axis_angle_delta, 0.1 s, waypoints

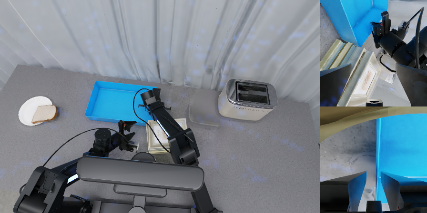R 534 -1 60, 52 -3 -85, 6 100 0, 24. L 356 90 167, 69 -58 -43, 45 -13 88, 72. Camera 71 -45 1000, 44 2 -90, 7 -100 2

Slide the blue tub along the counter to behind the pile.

right position: 0.1 0.1 0.2; rotation: 0.35 -0.31 0.88 1.0; gripper: 0.0
left position: 0.0 -0.1 0.0; rotation: 0.06 0.96 0.27 0.5; gripper: 7.2
